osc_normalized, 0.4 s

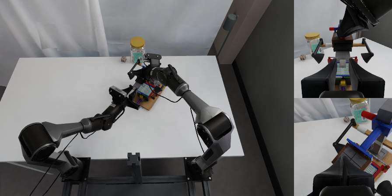R 403 -27 253, 58 44 -69, 22 -90 -38, 0. L 323 19 223, 83 -53 -19, -54 -84 0, 22. Camera -142 -38 951, 50 -1 -87, -1 -100 1

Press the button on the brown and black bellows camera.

[0.037, -0.003, 0.056, 0.035, -0.043, -0.013, 1.00, 0.000, 0.000, 0.000, 0.000, 0.000, 0.000, 0.62]
